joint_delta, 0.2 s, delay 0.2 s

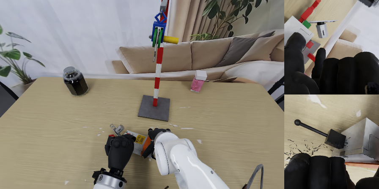R joints -89 -76 56 -105 -84 26 56, 373 -60 42, -14 46 -88, -89 33 32, 80, tips -23 -88 213, -6 -198 208, -4 -128 129, 4 -129 100, 23 -132 101. L joints 102 -62 -42 -110 138 29 -27, 367 78 110, 52 13 -85, 85 -21 49, 33, tips -18 138 197, -5 174 189, -21 139 96, -6 135 87, 10 128 81. Camera 161 -12 621, 68 1 -74, 0 -100 -1

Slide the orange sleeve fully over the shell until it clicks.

R441516448476414554396456t500500500i500500500 L470539461417393367454502
